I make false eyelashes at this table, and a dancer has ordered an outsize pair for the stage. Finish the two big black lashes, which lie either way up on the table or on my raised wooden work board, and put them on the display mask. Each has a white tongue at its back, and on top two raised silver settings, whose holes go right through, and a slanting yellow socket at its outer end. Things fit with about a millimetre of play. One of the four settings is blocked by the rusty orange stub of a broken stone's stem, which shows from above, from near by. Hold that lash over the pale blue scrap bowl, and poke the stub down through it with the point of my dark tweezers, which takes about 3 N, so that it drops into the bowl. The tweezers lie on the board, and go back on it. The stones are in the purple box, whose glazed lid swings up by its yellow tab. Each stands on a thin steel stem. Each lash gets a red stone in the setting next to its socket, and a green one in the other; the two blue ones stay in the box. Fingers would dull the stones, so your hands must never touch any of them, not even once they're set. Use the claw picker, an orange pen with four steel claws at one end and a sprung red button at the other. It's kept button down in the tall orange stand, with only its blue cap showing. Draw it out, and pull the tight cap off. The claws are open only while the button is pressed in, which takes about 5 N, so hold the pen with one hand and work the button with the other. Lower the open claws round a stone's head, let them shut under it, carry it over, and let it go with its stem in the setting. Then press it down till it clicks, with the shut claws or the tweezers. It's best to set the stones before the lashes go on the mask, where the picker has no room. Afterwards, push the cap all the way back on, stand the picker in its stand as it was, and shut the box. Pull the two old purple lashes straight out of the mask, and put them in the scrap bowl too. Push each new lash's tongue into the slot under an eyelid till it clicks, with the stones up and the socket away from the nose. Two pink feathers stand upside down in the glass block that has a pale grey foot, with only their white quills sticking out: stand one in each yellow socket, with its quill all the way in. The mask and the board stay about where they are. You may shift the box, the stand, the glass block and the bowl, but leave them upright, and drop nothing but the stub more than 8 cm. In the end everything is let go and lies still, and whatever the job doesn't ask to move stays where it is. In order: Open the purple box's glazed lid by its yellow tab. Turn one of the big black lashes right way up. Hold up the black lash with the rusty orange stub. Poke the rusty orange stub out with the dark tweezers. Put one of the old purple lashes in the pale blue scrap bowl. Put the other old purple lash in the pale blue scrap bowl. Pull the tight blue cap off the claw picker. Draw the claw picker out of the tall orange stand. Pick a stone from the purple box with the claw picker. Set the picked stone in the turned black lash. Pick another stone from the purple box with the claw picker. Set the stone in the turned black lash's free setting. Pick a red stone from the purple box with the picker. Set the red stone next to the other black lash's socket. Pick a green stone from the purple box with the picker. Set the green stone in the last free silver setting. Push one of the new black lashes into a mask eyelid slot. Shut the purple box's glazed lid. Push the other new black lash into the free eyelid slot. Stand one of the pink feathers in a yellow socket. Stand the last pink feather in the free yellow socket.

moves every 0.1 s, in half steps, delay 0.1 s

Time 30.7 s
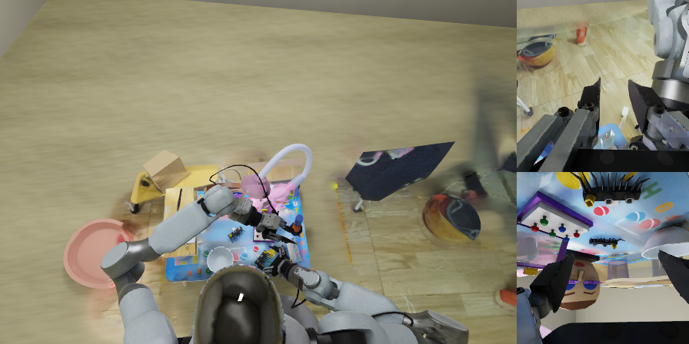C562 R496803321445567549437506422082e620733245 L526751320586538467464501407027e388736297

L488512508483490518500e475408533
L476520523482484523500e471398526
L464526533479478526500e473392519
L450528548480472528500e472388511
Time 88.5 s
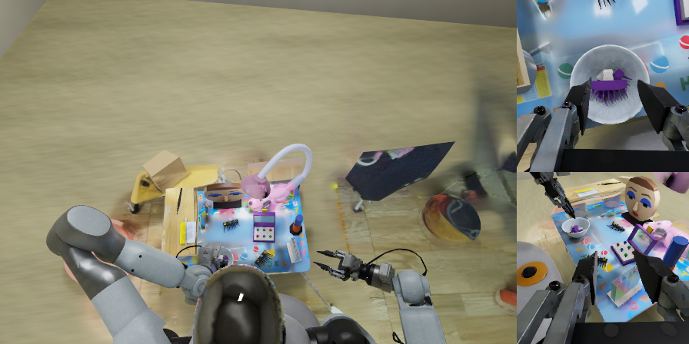C562 R543765310413533536537495593037e604725193 L456798316508589545598500482046e384673305

L571504561520520491500e519538525
L590500569523524488500e524548528
L608496574529530486500e527556531
L625492573532532483500e533568531
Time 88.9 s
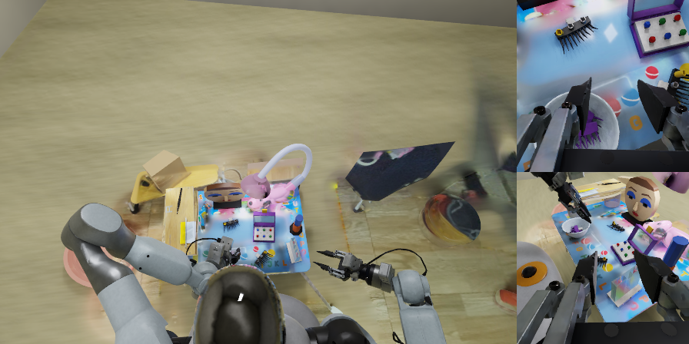C562 R543765310413533536537495593037e604725193 L472798328523580556594496466046e388681309

L634486563532530483500e535574529
L638478556534528481500e538580525
L637472546533528479500e536578520
L628468536534524481500e536576513
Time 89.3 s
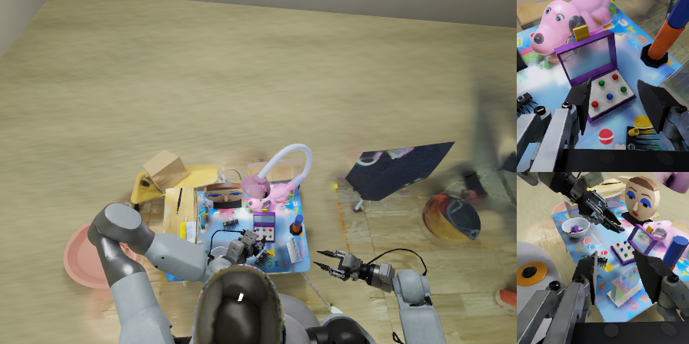C562 R543765310413533536537495593037e604725193 L500793339547560565583495444046e394696315

L614466526530520482500e535574510
L599470514526518483500e531566505
L580472512523512486500e526554502
L557480507516508491500e521542499
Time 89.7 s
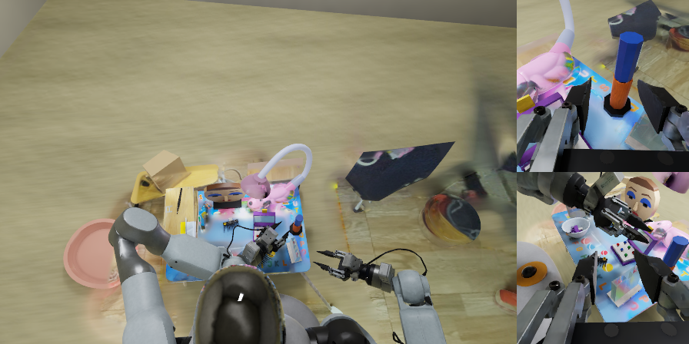C562 R543765310413533536537495593037e604725193 L522786343564538567573498432046e400709316

L533488504509504495500e510524499
L512498504e504510501
L503500501
hold
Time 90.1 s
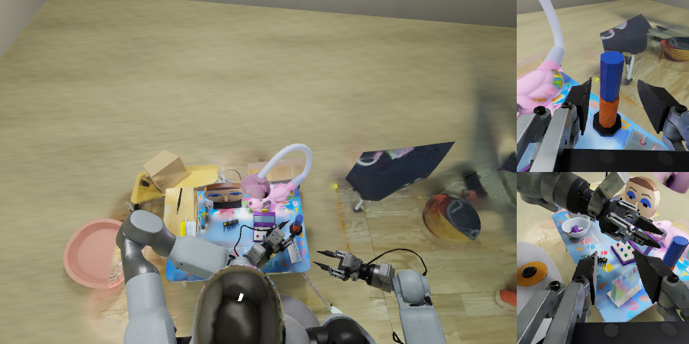C562 R543765310413533536537495593037e604725193 L528784343567532567571500430046e403714317

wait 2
L517508520
L533516537
L534516539
L525514530
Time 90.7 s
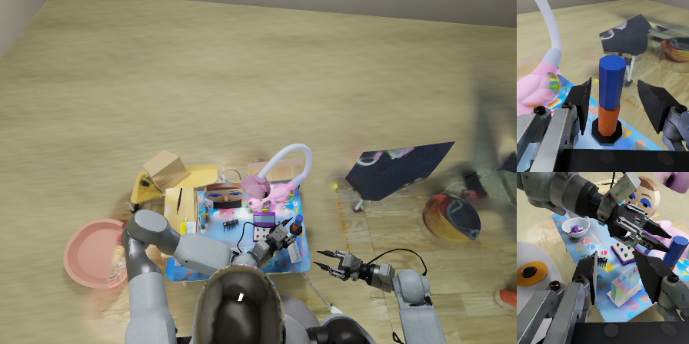C562 R543765310413533536537495593037e604725193 L532786347567532567571500429046e406716317

L517512520e505522496
L513508515e499524492
L506506511
L504504511
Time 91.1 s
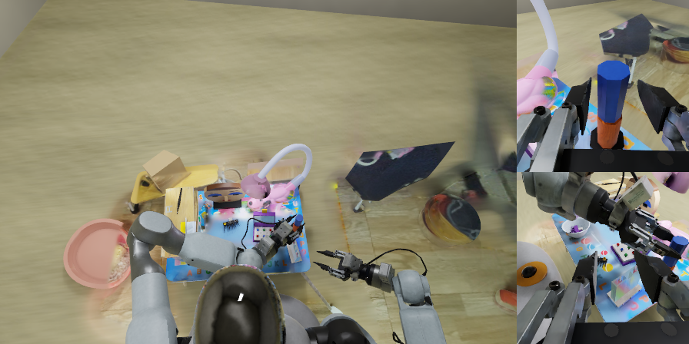C562 R543765310413533536537495593037e604725193 L535788351567532567571500429046e408719317

L502504506500500500460
L503502501500500500460
L502502499500500500463
L502502499500500500473
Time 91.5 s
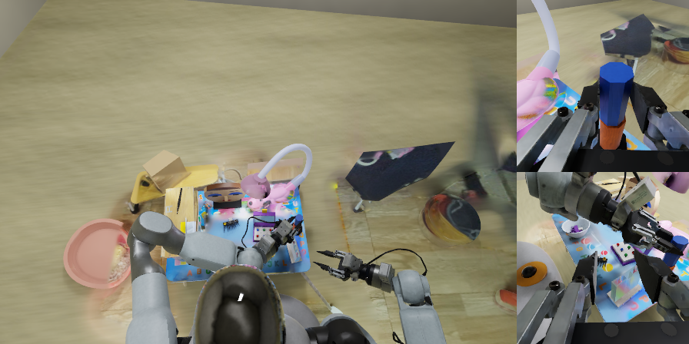C562 R543765310413533536537495593037e604725193 L536788352567532567571500430027e408719317

L502502499500500500473
L500502500500500500473
L500474500
L500446500
L503414501e472468499
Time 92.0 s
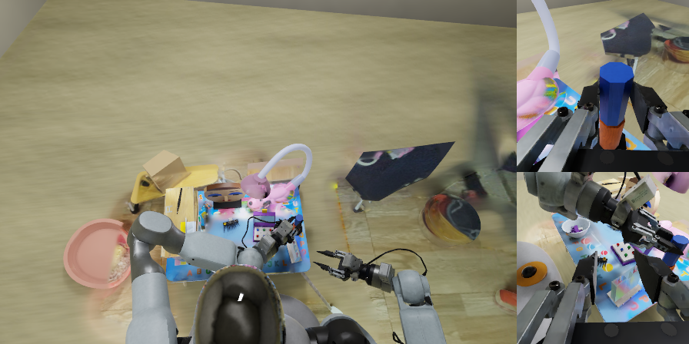C562 R543765310413533536537495593037e604725193 L536786352566532567571500430027e408718317

L502404499e470464497
L501400497
L503400497
L501438497
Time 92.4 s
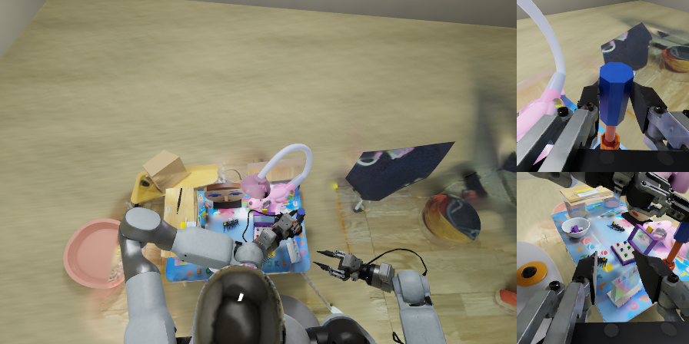C562 R543765310413533536537495593037e604725193 L536768352566533567571500430027e404711318

L501476497
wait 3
L498498501e497498499
L499494504504502501490e497498499
L499490511509502501490e497498499
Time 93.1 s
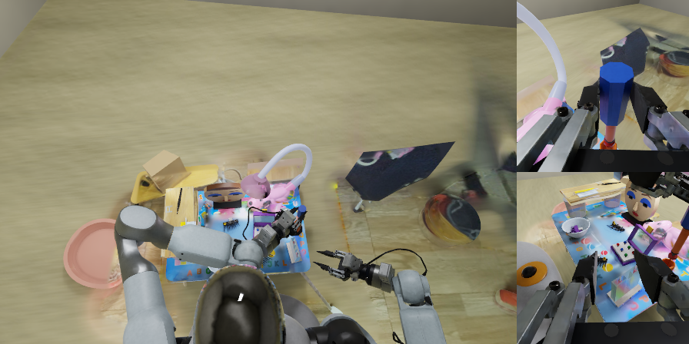C562 R543765310413533536537495593037e604725193 L536763352567531567571501429027e402707318

L499486517513502502490e497498499
L497480524518502503490e497498499
L497476528520502504490e497498499
L497472530525502505490e497498499
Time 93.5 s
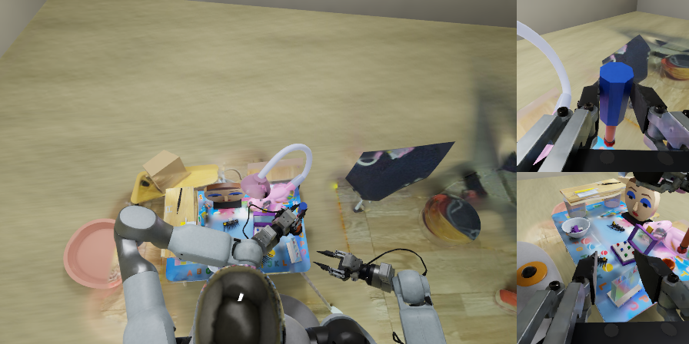C562 R543765310413533536537495593037e604725193 L536759354568525568569509428027e402707318

L498466532529502505490e498498501
L496466533530502509490e497498499
L496462533534502508490e497498499
L497454535539504508490e497498499
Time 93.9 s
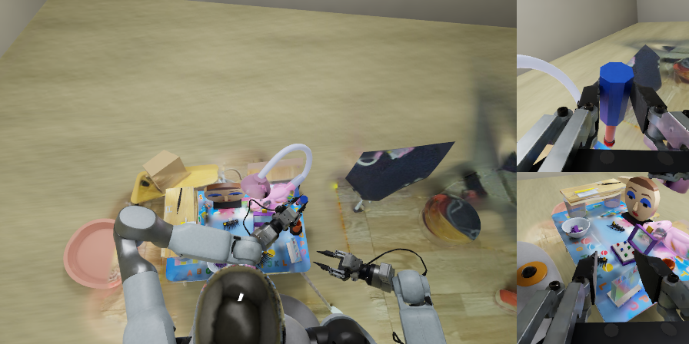C562 R543765310413533536537495593037e604725193 L536753360569513571566527430027e402707318

L497456530539504510490e497498499
L497452528541502510490e497498499
L497450524545502510490e498498501
L498450520548504512490e497498499
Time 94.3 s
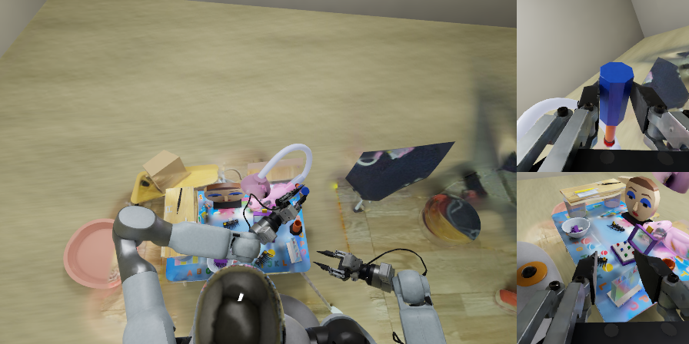C562 R543765310413533536537495593037e604725193 L537743364571496570561552440027e401707317

L499452515549504514490e496498499
L497452511551502513490e496498499
L497452503552502512490e497498499
L499456496553504514490e496496499
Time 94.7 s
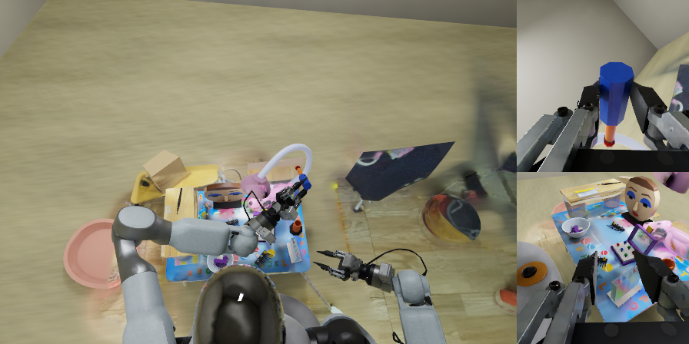C562 R543765310413533536537495593037e604725193 L537733366575478562554575462027e401707317

L501460489554504516490e495496497
L501464485556502515490e496498499
L501472477555504514490e497498499
L501480470555506514490e497498499
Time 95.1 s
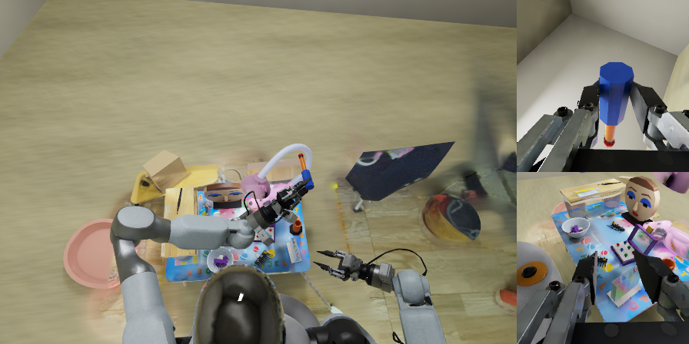C562 R543765310413533536537495593037e604725193 L538725362580463547544590494027e400707317

L500486468556504515490e496498499
L501492464556504515490e496498499
L501500458555508514490e497498499
L498512454555508514490e497498499
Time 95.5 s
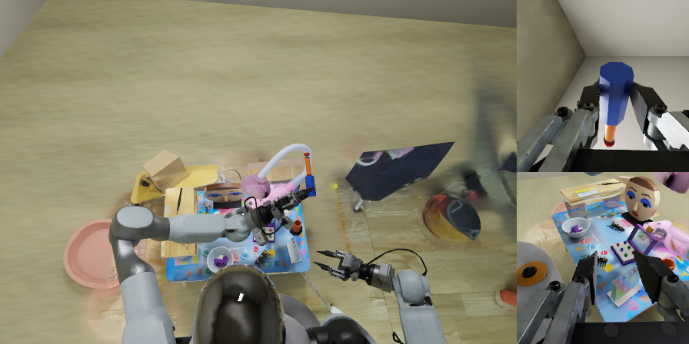C562 R543765310413533536537495593037e604725193 L539723353587457525535589529027e399707317

L496520455555508514490e497498499
L495528453553510514490e497498499
L493536454551510513490e497498499
L489542455549510514490e497498499
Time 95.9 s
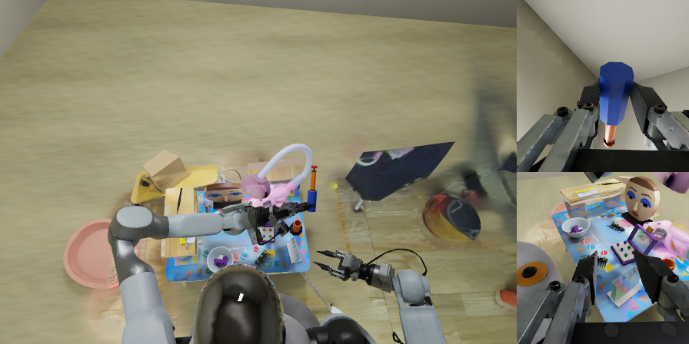C562 R543765310413533536537495593037e604725193 L538728342592460501531574560027e399706316

L488550458549512514490e496498499
L485554461546512512490e497498499
L482558464542512512490e497498499
L478562465540512512490e497498499
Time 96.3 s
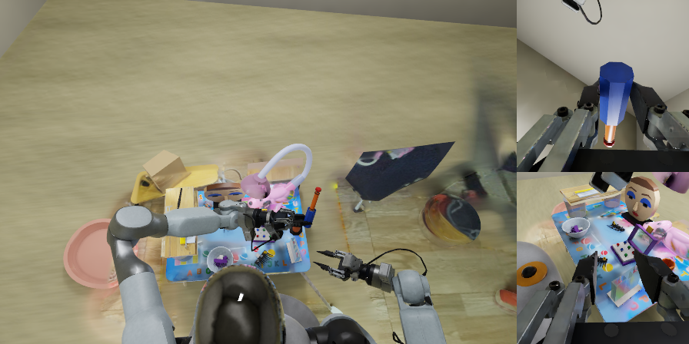C562 R543765310413533536537495593037e604725193 L536738332594472480532552579027e399706316

L476562472538512513490e496498499
L475560475535514512490e497498499
L474558479533512510490e497498499
L474558485530512509490e497498499
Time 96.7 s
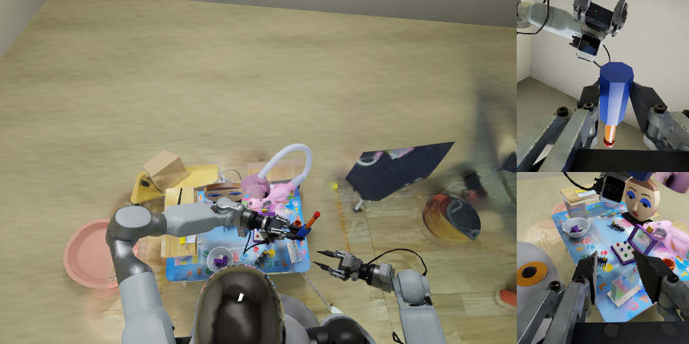C562 R543765310413533536537495593037e604725193 L531750324593488464538532587027e398706316

L473554488526510508490e497498499
L476548491522508510490e497498499
L478542490520508508490e497498499
L480534498516508505490e500498500
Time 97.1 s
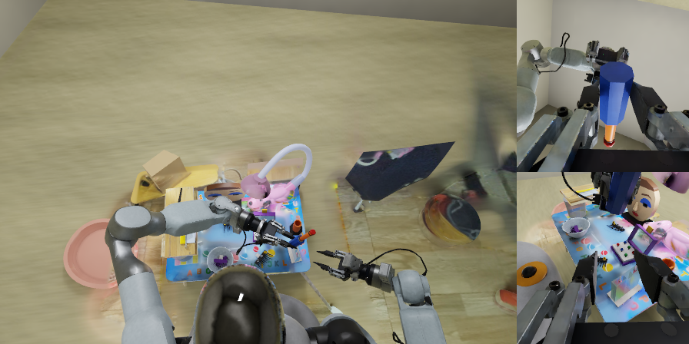C562 R543765310413533536537495593037e604725193 L526761320589502455544519588027e398706316

L484528501512506504490e500500500
L487520500509504503490e500498500
L494510500e500498500
L499504503e500500500
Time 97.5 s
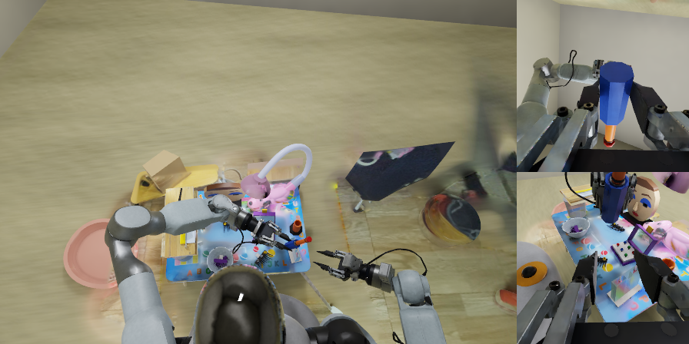C562 R543765310413533536537495593037e604725192 L523766319587508452547513587027e398706316

hold
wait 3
R478470511501506521500e481526494
R445410531506516563500e441578488
R442396534507516571500e430590491
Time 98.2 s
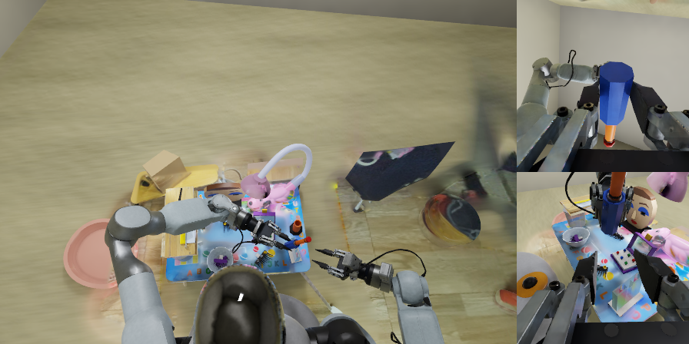C562 R540759312411521540541499591037e602728192 L523766320587508452547513587027e398706316

R470448518504508537500e460550499
R493488504502502508500
hold
hold
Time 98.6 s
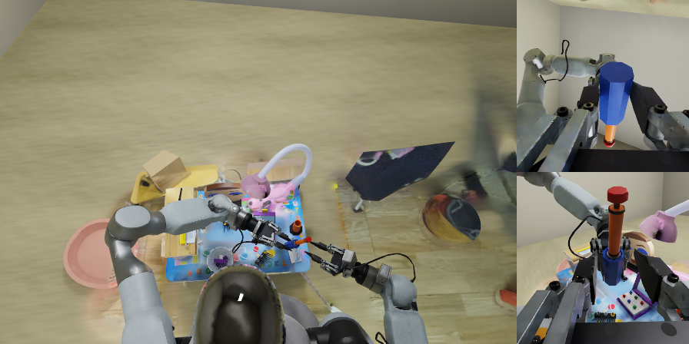C562 R534750316411499545545507589037e594738191 L523766320587508452547513587027e398706316

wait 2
R482500510
R465498522500498500500
R462496519
R468498512 Le486522488
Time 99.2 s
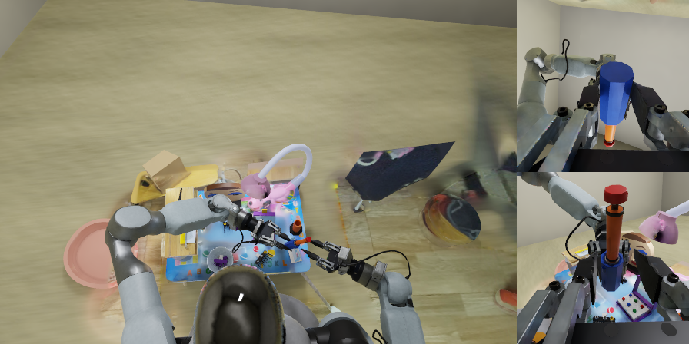C562 R531750318411499545545507589037e595739193 L523766320587508452547513587027e397706316

R475500508 Le482526485
R481498506 L497498503
R487498504
R490500503
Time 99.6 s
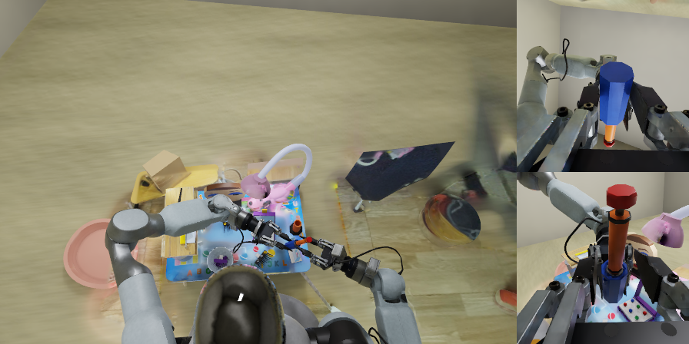C562 R527749320411499545544507589037e595741195 L523766320587508452547513587027e396710314

R494500502500498500464 Le489512491
R498500501500498500464 Le489512491
R500500500500500500475
R500502500498500501488
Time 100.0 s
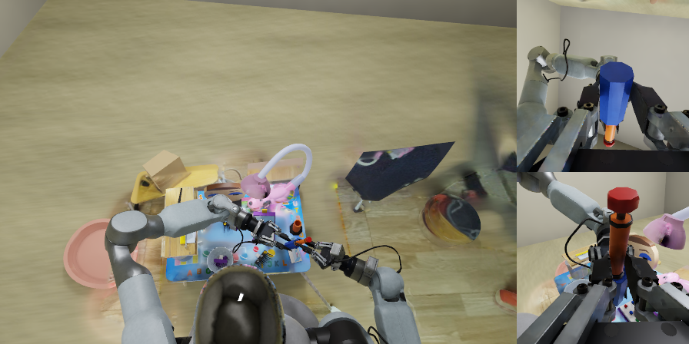C562 R526749321410499544544507590013e596741196 L523766320587508452547513587027e395711313

R500502500498500501488
R500502500500500500488
R502498499 L498502501
R502496499 L496506501
R504492499 L494510502
R506486500 L492516502
R510480499 L490522503e492526488
R512478498 L486528502e491532486
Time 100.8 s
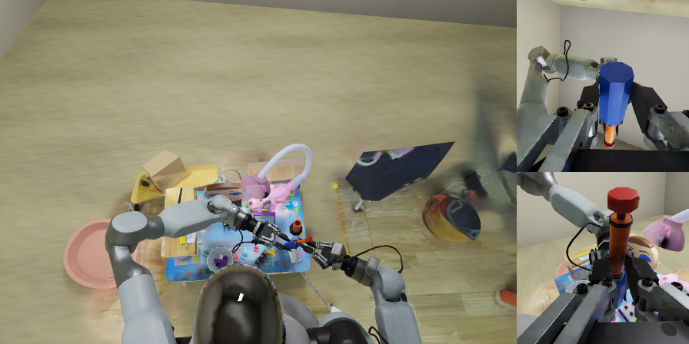C562 R526747320410498544544507590014e596741196 L522768320587508452547512587027e395713313

R510478497 L489526504
R508480498 L490522503
R506482498 L494518502
R504490499 L497512499
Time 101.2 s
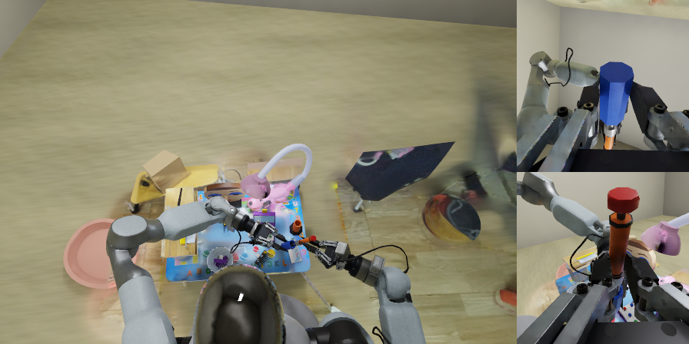C562 R529743320410498544544507589014e596740195 L520772321588508452547513588027e394717311

R501492497 L497510497e494520489
R501490497 L497510497e494522487
R503488497 L496510501
R504490499 L496512501
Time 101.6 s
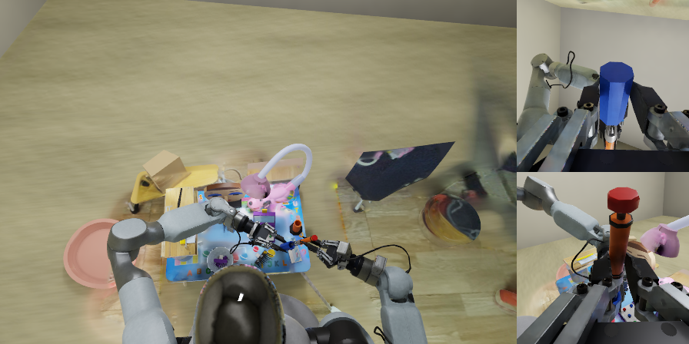C562 R529742320410498544544507589014e596739195 L519774320587508452547513587027e393720310

R504490499 L496512499
R501492497 L497510499
R499496498 L499506498e498512492
L501504497e496512493
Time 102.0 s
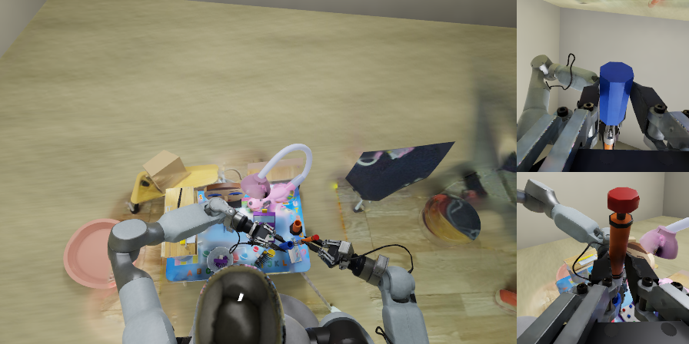C562 R530740320410498544544507589014e597739195 L519775321587508452547513587027e393721309

hold
hold
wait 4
L492498507492494502490
L486494515484486503490
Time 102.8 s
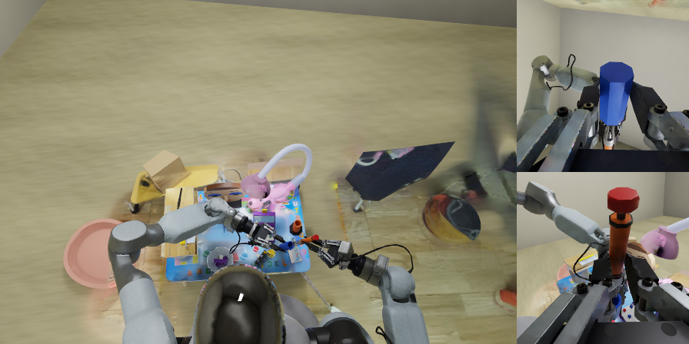C562 R530740320410498544544507590014e597739195 L519776321588508453546514588027e392723308

L481488519478478503490
L482486514474478504490
L481484513472478503490
L485484511472478503490
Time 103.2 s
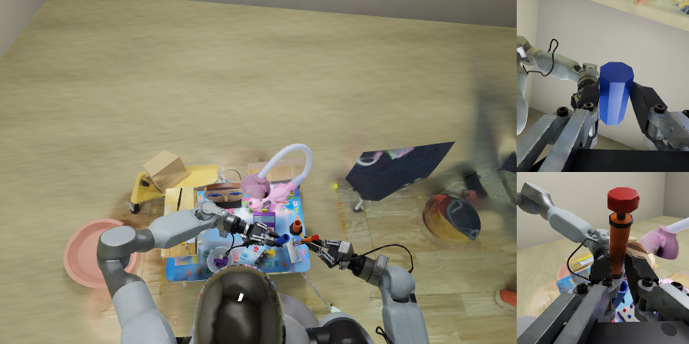C562 R530740320410498544544507590014e597739195 L514774326594504466532529590027e385722303

L485484507472478503490
L487482504471478501490
L489484504471478501490
L490484501472478503490
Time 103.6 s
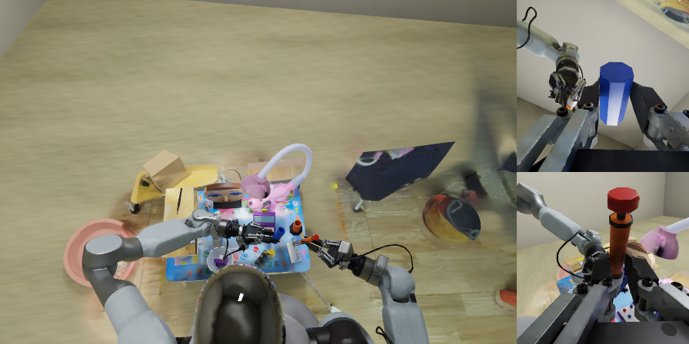C562 R530740320410498544544507590014e597739195 L510771329598501482515549586027e377721296

L492482501471478501490
L491482499471480501490
L493484498471480501490
L494480500472480503490
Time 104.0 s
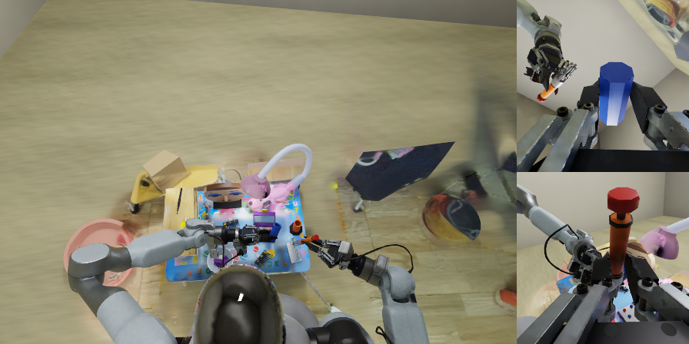C562 R530740320410498544544507590014e597739195 L508769331600501499500566575027e370719289

L495480497472480503490
L494478500471480501490
L496478499471480501490
L496480499472480503490
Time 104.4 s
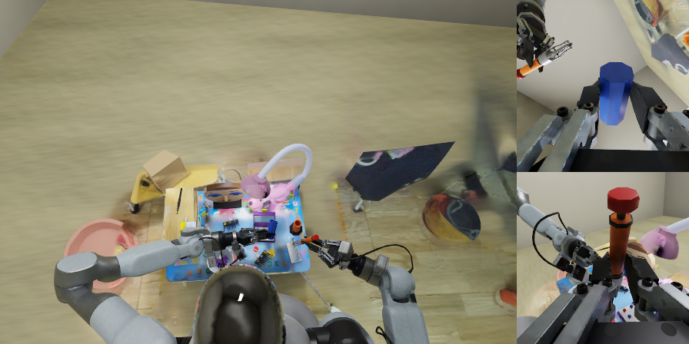C562 R530740320410498544544507590014e597739195 L505767332599505515487581558027e365716282

L497478497472480503490
L496478499472480503490
L496476499473480502490
L496478501473478502490
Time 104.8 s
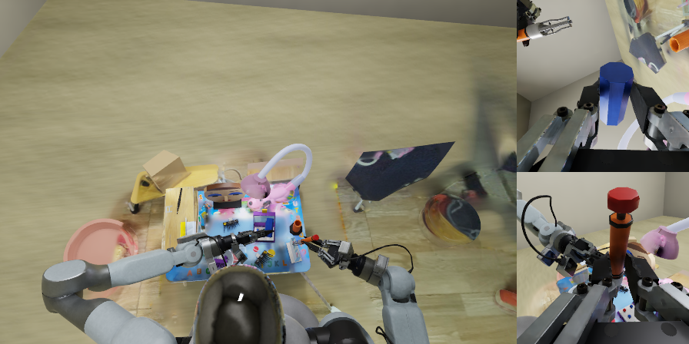C562 R530740320410498544544507590014e597739195 L503765332595514529476590536027e361713277

L497478503473478502490
L496476501473480502490
L495476504473480502490
L497478503473478502490
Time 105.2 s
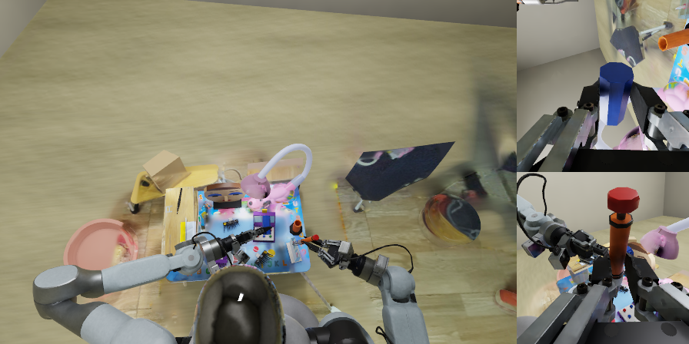C562 R530740320410498544544507590014e597739195 L501762334588524541469594511027e359711273

L497478505474478504490
L497478503474480504490
L496478506474480504490
L497480505474480504490
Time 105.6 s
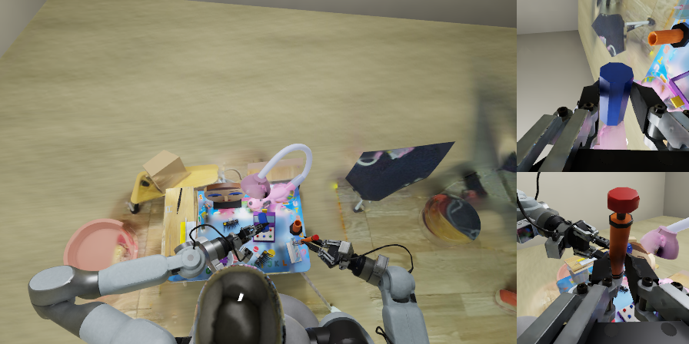C562 R530740320410498544544507590014e597739195 L499760335579537549466593486027e358709274

L503482501486490502490
L508486498
L503496497
L503496497
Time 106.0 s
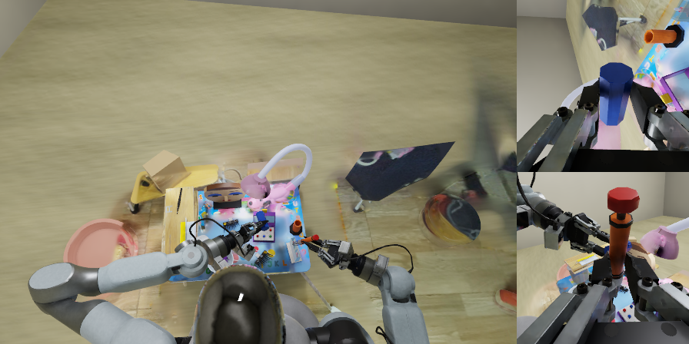C562 R530740320410498544544507590014e597739195 L499758336575543551465590475027e359708276

L503498497
L503498497
L503498497
L503498497
L503498497
L502498499
L502498499
hold
R497506505e502504506
R487524517497500497490e506514519
R473550532494498494490e510528537
R456572544491498492490e512538555
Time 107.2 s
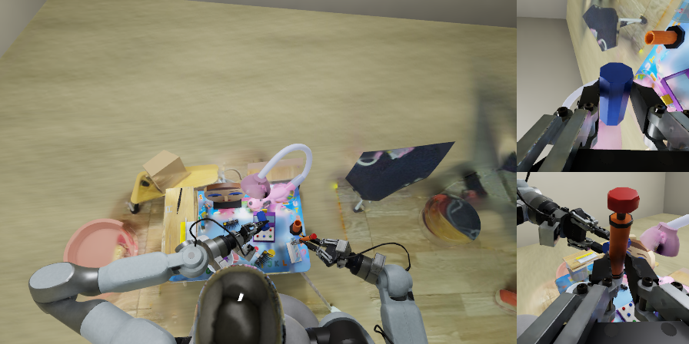C562 R528744322410501544544507590014e598741198 L499757336575542551465591475027e359708276

R443590552492496488490e514542567
R433602552492494482490e515542579
R430608550493494477490e515538585
R429610546496492474490e516532587
